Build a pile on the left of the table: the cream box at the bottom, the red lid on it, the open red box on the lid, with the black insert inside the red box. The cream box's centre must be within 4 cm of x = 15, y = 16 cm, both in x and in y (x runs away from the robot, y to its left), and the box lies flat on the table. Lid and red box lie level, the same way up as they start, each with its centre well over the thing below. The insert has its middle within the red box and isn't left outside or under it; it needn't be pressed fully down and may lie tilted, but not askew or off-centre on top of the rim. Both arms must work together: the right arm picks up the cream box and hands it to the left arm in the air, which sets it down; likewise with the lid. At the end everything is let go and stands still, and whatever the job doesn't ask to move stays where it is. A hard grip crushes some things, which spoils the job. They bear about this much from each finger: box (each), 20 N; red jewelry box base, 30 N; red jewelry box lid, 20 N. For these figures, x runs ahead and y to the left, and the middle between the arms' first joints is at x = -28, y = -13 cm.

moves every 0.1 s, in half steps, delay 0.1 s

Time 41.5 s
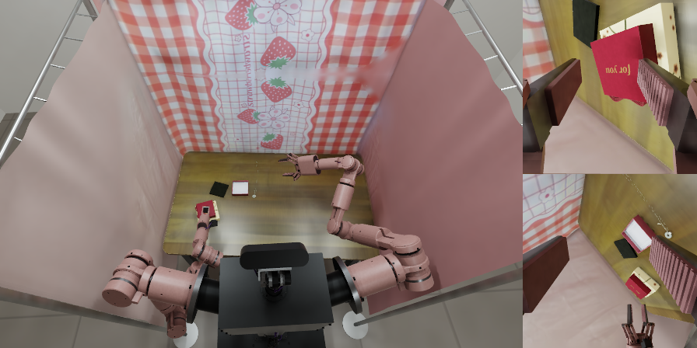C558 R515783438426559532529571436064e567767358 L431808396495565576489575435047e409795291

L581520596516574547500
L581518596507572550500
L585508593493566556500
L588502587483562563500
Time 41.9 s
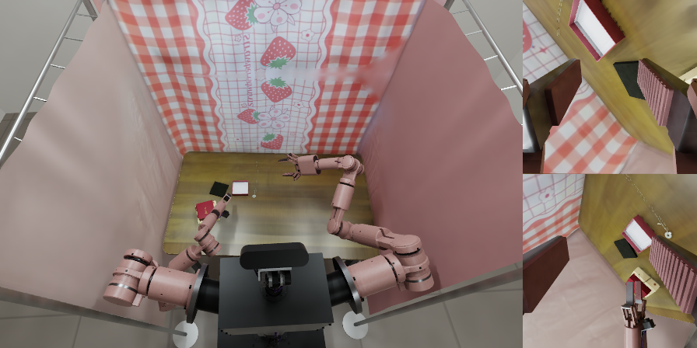C558 R515783438426559532529571436064e567767358 L450813416517564575433563461047e396793317

L590488581475556561500
L582484572469546562500
L575502568473538555500
L563524563478532545500
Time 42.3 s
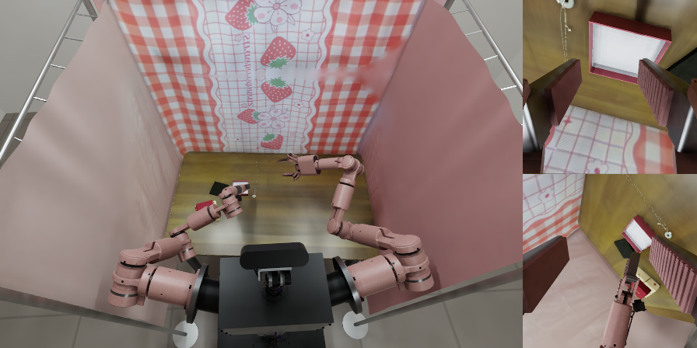C558 R515783438426559532529571436064e567767358 L468816432508585553402516489047e411773354

L534534538489518523500
L507534518
L500524504
L500504500
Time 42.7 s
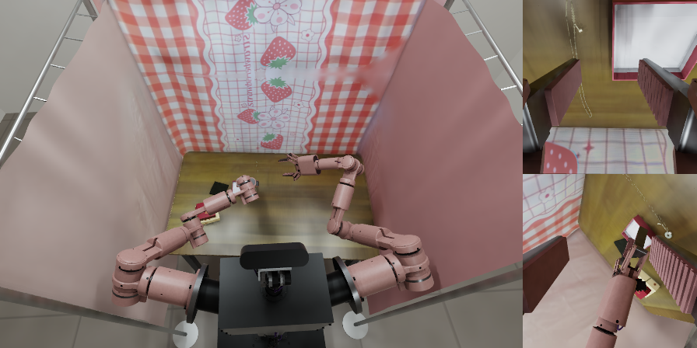C558 R515783438426559532529571436064e567767358 L474823438500589546400500499047e423758362

hold
hold
L498514502500500500495
L494528504500500500495
L494530502500500500490
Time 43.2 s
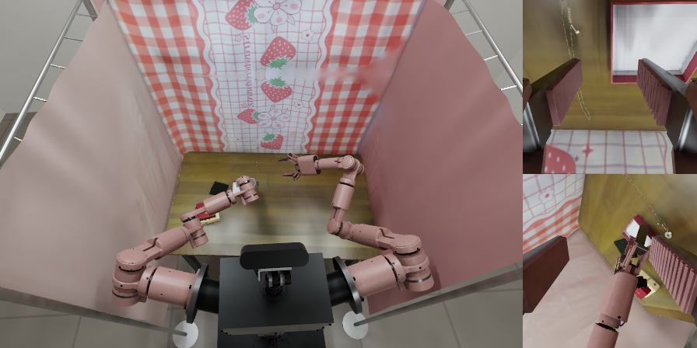C558 R515783438426559532529571436064e567767358 L474825439500589546400500499044e423758361

L498526500500500500490
L500518498500500500490
L500508498500500500490
L500502500500500500490
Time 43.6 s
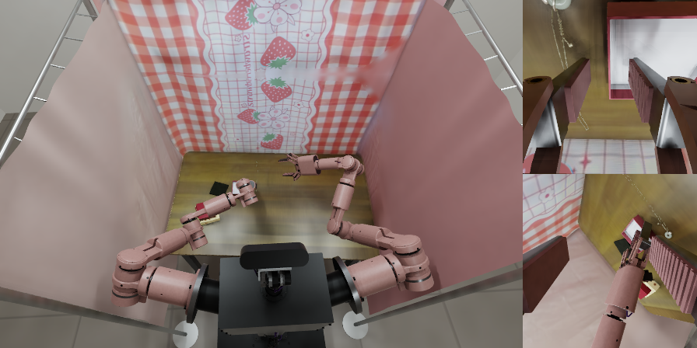C558 R515783438426559532529571436064e567767358 L474829439500589546400500499030e423760360

L500500500500500500490
L500500500500500500490
L500500500500500500490
L500500500500500500492
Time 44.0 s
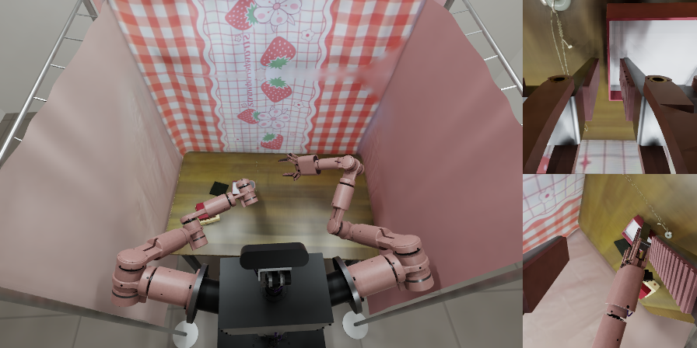C558 R515783438426559532529571436064e567767358 L473829439500589546400500499015e423760360

L500500500500500500494
L500500500500500500495
L500500500500500500495
hold
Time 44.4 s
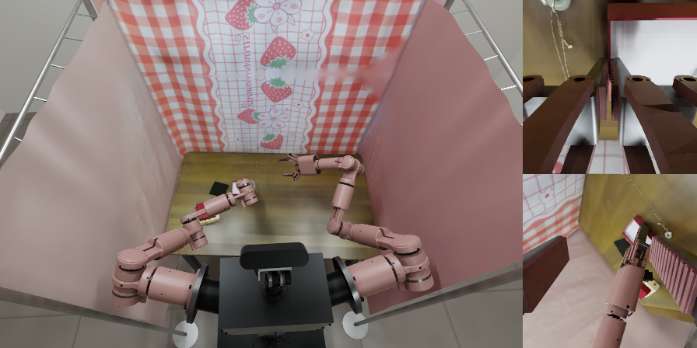C558 R515783438426559532529571436064e567767358 L473829439500589546400500499002e423760360

hold
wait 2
L500482498500500500505
L498464498
L494434496
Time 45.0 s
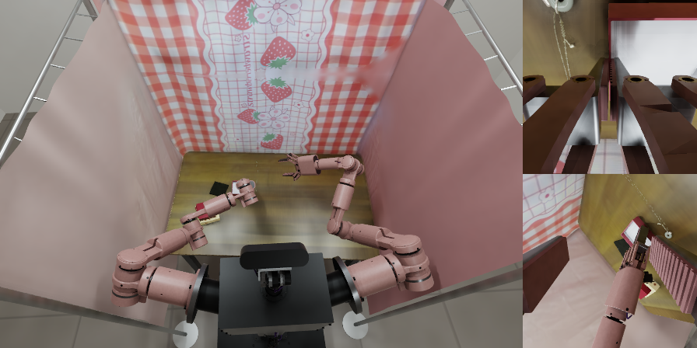C558 R515783438426559532529571436064e567767358 L474828438500589545400500499001e423760361

L490410493
L463420472500492500500
L435438448500484500500
L419472434500480498500
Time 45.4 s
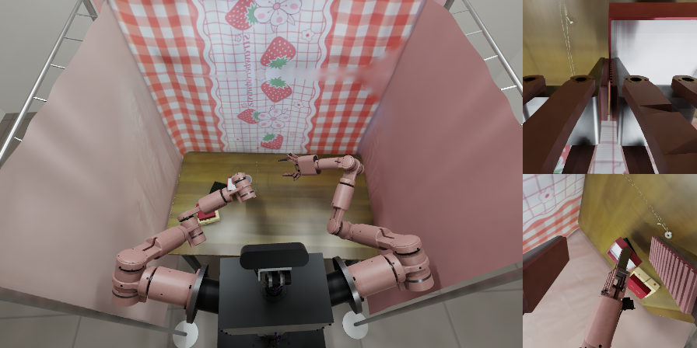C558 R515783438426559532529571436064e567767358 L468810433498589546400500495001e419760362

L410500427500478500500
L412510427500478500500
L418508432500480500500
L441506451498486500500
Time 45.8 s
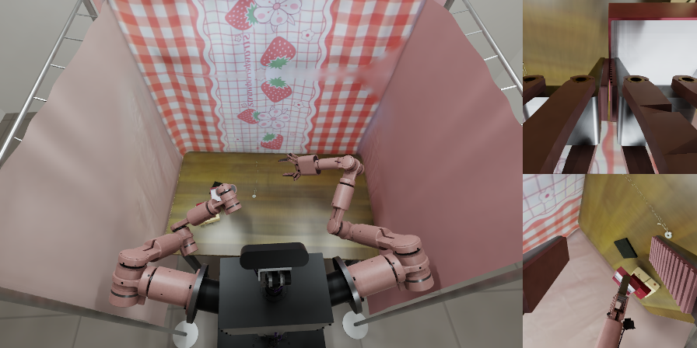C558 R515783438426559532529571436064e567767358 L448808418490589545402500478001e411770356

L466506470500492500500
L483502487
L496502496
hold
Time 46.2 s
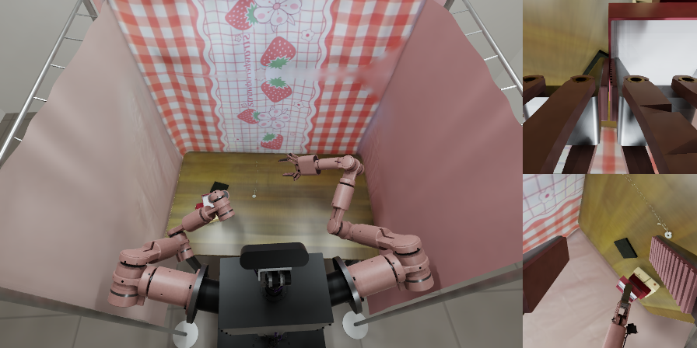C558 R515783438426559532529571436064e567767358 L441809412487589544404500473001e407775352

hold
L483504487
L467508474
L462518468
L460524466
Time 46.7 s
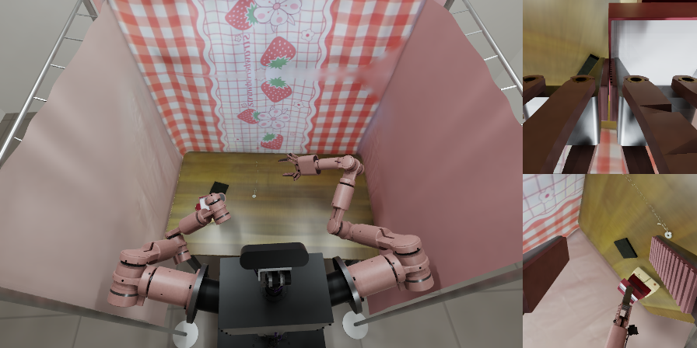C558 R515783438426559532529571436064e567767358 L438810410488589544404500473001e404777351

L475526479
L492526494
L498514498
hold
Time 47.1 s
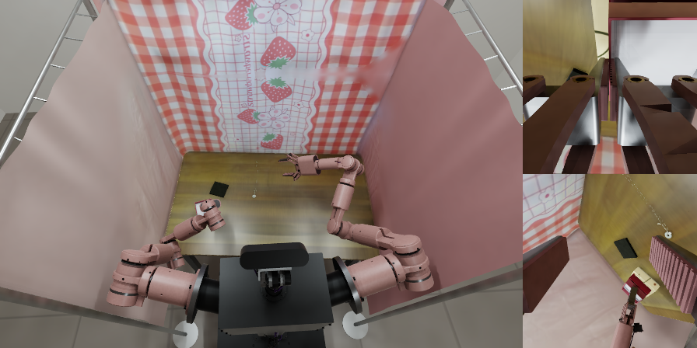C558 R515783438426559532529571436064e567767358 L432815405488589544404500473001e399781346

hold
hold
L500500500500500500515
L500500500500500500515
L500500500500500500511
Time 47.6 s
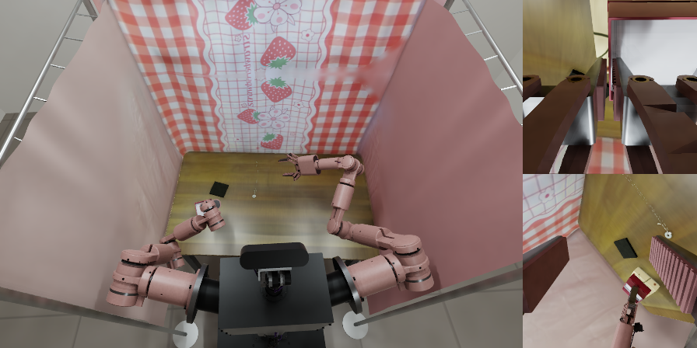C558 R515783438426559532529571436064e567767358 L432815405488589544404500473009e398782346

hold
hold
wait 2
L500482498
L500464496
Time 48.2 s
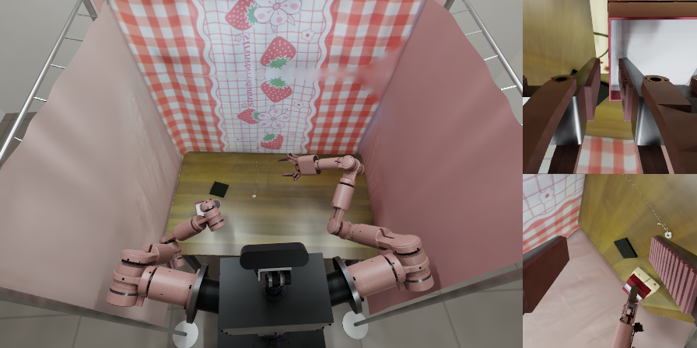C558 R515783438426559532529571436064e567767358 L432815405488589544404500473015e398782346

L497466526498512504495
L491474556494524508495
L481508585493532512493
L476540607493538516495
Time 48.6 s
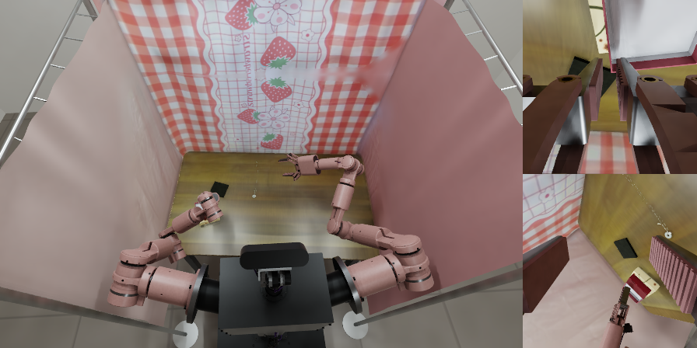C558 R515783438426559532529571436064e567767358 L431811413489590542401495486010e397775353

L468532612489542519495
L468514616485546519500
L475524601489536513500
L480540579491524512500
